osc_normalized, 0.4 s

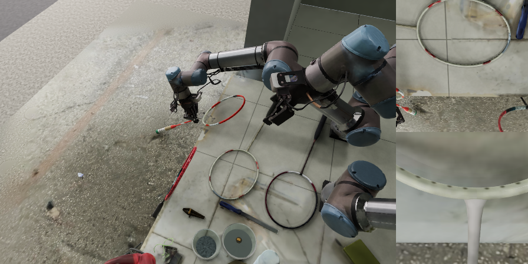R 730 -40 -76, -39 4 -92, 2 100 3, 8. L 367 254 442, 48 -2 -88, 1 100 -2, 88. Camera 357 816 1007, 24 -57 -79, -92 -39 0

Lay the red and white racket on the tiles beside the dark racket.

[0.003, 0.000, -0.001, -0.001, 0.005, 0.000, 1.00, 0.000, 0.000, 0.000, 0.000, 0.000, 0.000, -1.00]
